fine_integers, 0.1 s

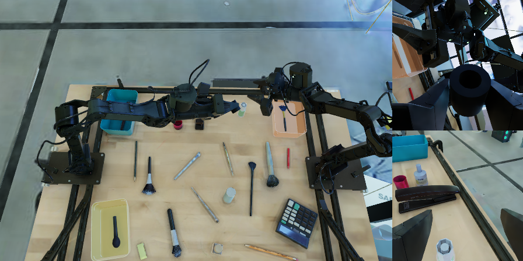R 276 -183 171, 37 83 -42, 92 -39 3, 62. L 139 -86 276, 20 -97 -15, -34 -21 92, 29. Camera -297 22 1046, 41 1 -91, 2 -100 0
27611,-18321,17056,-18643,-12569,-12176,6215,13949,-8649,27606,17337,-1532,4344,2923

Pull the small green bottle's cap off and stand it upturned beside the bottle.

27611,-18321,17056,-18644,-12569,-12176,6278,15291,-10587,24970,18073,-1833,5686,0
